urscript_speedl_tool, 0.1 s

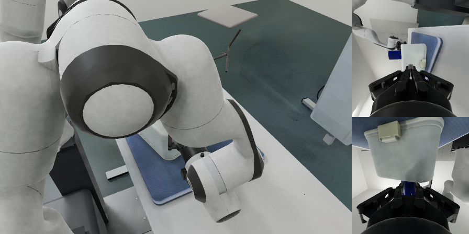R 9 581 587, -37 -5 93, -93 0 -37, 30. L -193 618 841, 66 21 -72, -14 98 15, 1. Camera 740, 0 68 73, 100 0 0

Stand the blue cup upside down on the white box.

speedl(in_tool([-0.015, 0.000, -0.063, 0.00, 0.00, 0.00]), a=5) # right
rq_move(163) # right
speedl(in_tool([0.000, 0.000, 0.000, 0.00, 0.00, 0.00]), a=5) # left
rq_move(255) # left
